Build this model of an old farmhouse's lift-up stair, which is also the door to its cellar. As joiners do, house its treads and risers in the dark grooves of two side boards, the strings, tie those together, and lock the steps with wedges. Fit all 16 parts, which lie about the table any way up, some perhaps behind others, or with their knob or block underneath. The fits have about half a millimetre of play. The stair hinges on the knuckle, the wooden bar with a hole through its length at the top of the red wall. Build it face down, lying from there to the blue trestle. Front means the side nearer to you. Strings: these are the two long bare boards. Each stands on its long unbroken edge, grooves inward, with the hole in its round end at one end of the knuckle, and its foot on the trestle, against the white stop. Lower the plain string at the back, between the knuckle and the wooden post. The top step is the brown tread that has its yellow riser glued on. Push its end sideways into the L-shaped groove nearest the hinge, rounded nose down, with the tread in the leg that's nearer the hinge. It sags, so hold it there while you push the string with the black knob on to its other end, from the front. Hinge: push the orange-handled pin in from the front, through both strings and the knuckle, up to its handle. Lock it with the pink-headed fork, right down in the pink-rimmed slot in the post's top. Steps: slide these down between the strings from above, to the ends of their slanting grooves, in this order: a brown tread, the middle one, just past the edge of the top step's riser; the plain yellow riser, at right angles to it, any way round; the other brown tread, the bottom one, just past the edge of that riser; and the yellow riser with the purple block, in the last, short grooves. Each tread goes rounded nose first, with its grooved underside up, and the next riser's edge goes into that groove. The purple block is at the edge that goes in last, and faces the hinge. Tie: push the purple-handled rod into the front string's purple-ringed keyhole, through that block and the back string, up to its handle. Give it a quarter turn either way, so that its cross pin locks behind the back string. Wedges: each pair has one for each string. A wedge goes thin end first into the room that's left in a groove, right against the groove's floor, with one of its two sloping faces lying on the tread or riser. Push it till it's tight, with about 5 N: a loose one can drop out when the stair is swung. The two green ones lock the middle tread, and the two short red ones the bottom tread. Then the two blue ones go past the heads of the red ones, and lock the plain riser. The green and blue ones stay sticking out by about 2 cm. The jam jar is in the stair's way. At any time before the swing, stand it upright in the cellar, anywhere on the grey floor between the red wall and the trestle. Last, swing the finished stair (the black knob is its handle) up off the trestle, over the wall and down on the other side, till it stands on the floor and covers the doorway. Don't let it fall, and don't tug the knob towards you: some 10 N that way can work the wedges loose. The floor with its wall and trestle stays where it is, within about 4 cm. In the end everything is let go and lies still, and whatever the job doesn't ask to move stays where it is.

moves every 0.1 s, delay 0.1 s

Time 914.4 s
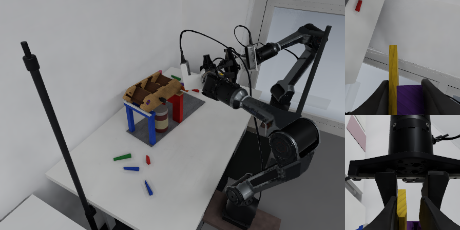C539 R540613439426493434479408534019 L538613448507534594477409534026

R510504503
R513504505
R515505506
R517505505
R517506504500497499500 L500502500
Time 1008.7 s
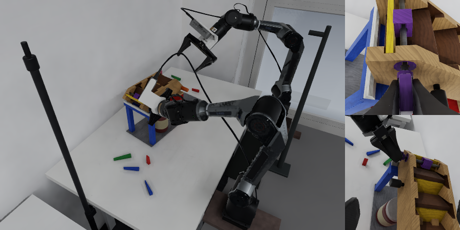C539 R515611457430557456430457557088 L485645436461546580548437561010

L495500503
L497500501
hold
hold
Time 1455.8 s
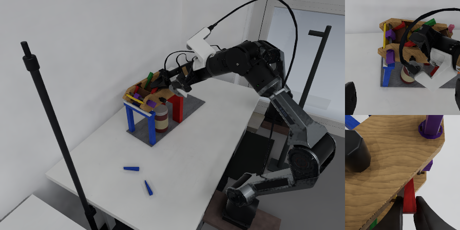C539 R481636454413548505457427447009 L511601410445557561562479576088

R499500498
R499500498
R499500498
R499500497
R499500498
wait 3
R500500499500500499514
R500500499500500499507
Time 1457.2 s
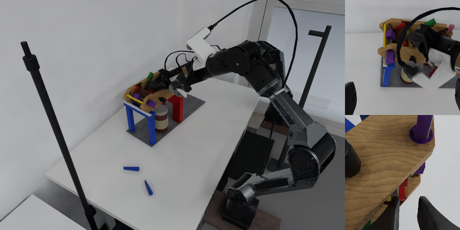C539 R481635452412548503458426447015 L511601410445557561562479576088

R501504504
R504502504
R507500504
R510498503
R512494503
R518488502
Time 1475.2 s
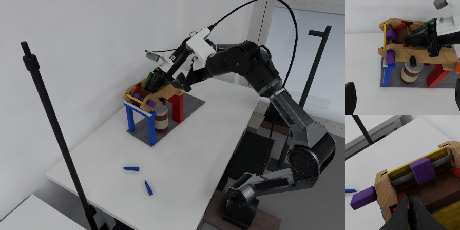C539 R480637448436558449451521585000 L511601410445557561562479576088

R502508494500498498500
R502510493500498497500
R502513492500498496500
R503515491500498495500
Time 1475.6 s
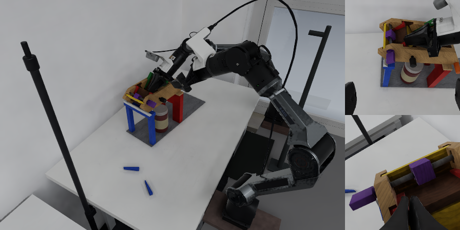C539 R479637448436558449451521585000 L511601410445557561562479576088

R503514491500498496500
R503514491499498496500
R503514491499498496500
R503514492500498496500
R503514492500498496500
R503514491499498496500
R503514491499498496500
R503514491500498496500
R503514492500498496500
R503514491499498496500
R503514491499498496500
R503514491500498496500
R503514491500498496500
R503516491500498496500
R502517491500498496500
R502516491500498496500
R502516491500498496500
R502516491500498496500
R502516491500498496500
R502516491500498496500
R502515491500498496500
R502514492500498496500
R502514492500498496500
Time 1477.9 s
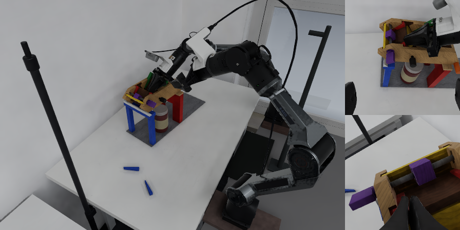C539 R479637448437558449451521585000 L511601410445557561562479576088

R503514492500498496500
R502514492500498497500
R502514492500498497500
R503514492500498497500
R503514492500498496500
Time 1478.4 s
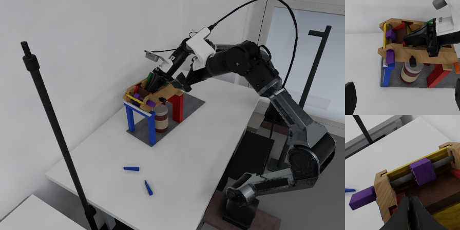C539 R479637448437558449450520584000 L511601410445557561562479576088

R502514492500499496500
R502514492500499496500
R502514492500499496500
R502515491500498496500
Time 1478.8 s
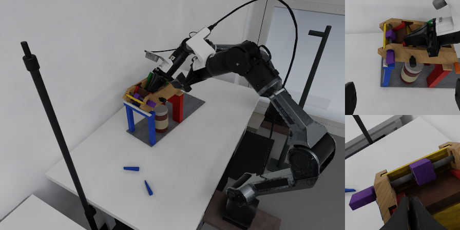C539 R479637448437558449450521584000 L511601410445557561562479576088

R502517490500498496500
R502517491500498496500
R502516491500498496500
R502516491500498496500
R502516491500498496500
R502516491500498496500
R502516491500498496500
R502516491500498496500
R502516491500498496500
R502516491500498496500
R502516491500498496500
R502516491500498496500
R502516491500498496500
R502517491500498496500
R502512493500498497500
R501508495500499498500
R500505498500499499500
R500501500500500500500
hold
R500502499
R500503499
R500502499
R500502499
R500502499
R500502499
R500503499
R500503499
R500502499
R500503499
R500502499
R500503499
R505497505
R510491512
R514486517
R518480521
R515480519
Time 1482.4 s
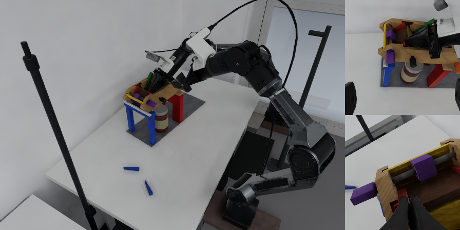C539 R482638449439560448449521584000 L511601410445557561562480576088

R511479516
R507480511
R505481509
R505481509
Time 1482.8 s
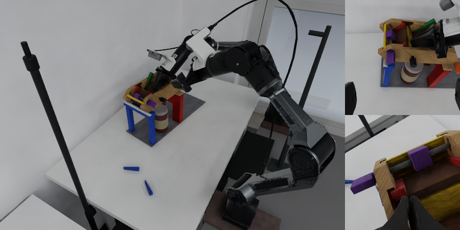C539 R483637451439560448450521584000 L511601410445557561562480576088

R505481509
R505481509
R505481509
R505481509
R505481509
R504483508
R502488505
R501495502
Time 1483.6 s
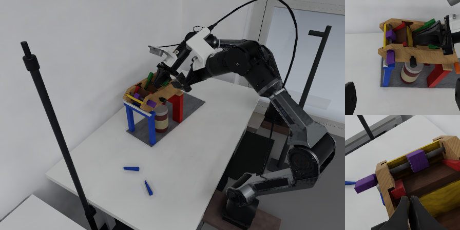C539 R484633453438559448450521584000 L511601410445557561562480576088

hold
hold
R500498501
R499498501
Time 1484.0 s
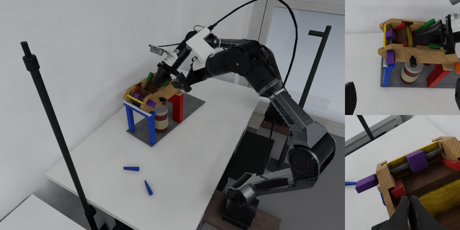C539 R484633453438559448450521584000 L511601410445557561562480576088

R499498501
R499498501
R499498501
R499498501
R499498501
R499498501
R499498501
R499498501
R500498500
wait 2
R501496496502497502536
R502494493503494503536
R504491489505490506526
R505492486507488507506
R504496484508485507500
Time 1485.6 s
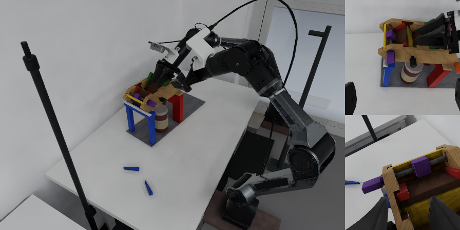C539 R485629452438557446443514581036 L511601410445557561562480576088

R503498483508484508500
R501504484508484507500
R499510486507485506500
R497515489506489504500
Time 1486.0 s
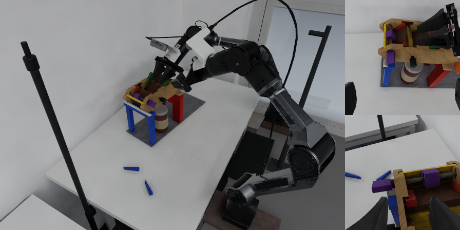C539 R486627450441556442431502572036 L511601410445557561562480576088

R496517492504492502500
R495516494502495501500
R495514494501495500500
R496513495501496500500
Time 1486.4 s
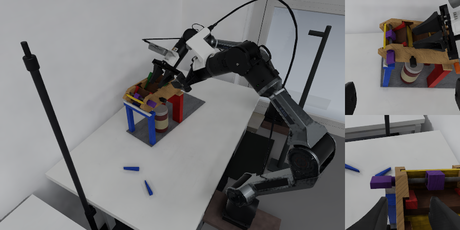C539 R485631448444557440425496566036 L511601410445557561562480576088

R496513496501496500500
R497512497500497499500
R498509497
R499507497
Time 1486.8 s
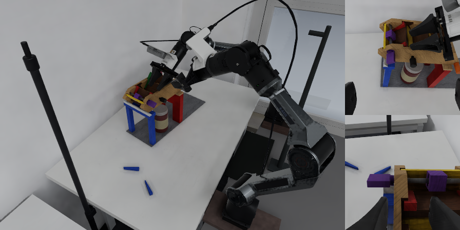C539 R484633448445557439423494564036 L511601410445557561562480576088

R500505498
R500504498
R500504498
R500504498
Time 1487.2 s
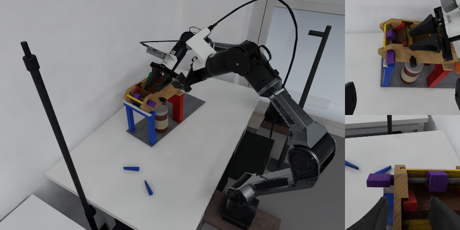C539 R483633448445557439423494564036 L511601410445557561562480576088

R500505498
R500505498
R500506498
R500506498
R500506498
R500506498
R500506498
R500506498
R500505499
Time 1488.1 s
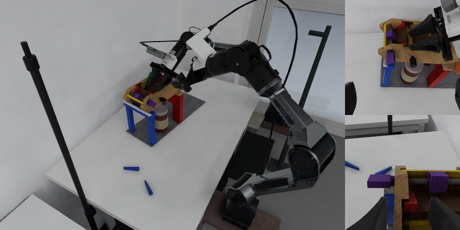C539 R483633448446557438423495563036 L511601410445557561562480576088

R501503499
R501502499
R501502500
R501502499
R501502499
R501502500
hold
R501502499
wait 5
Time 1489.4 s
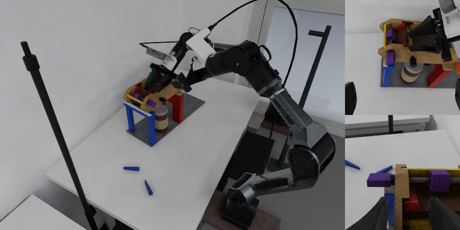C539 R483634448446557438423496563036 L511601410445557561562480576088

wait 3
R498501498
R497503496
R495505494
R494505492
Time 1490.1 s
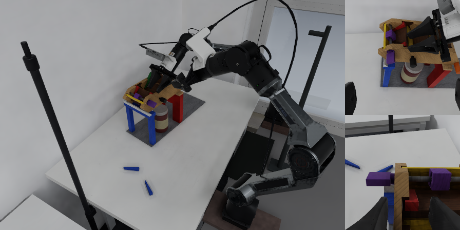C539 R483636448447558438423496563036 L511601410445557561562480576088

R494504491
R494504491
R494503492
R493502494
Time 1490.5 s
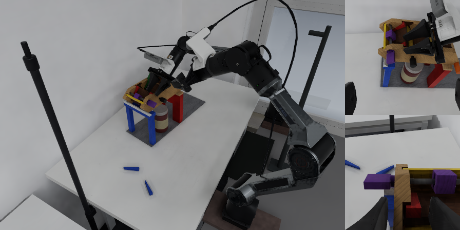C539 R482638445448558437422497563036 L511601410445557561562480576088

R493502494
R494502494
R495502494
R494501495
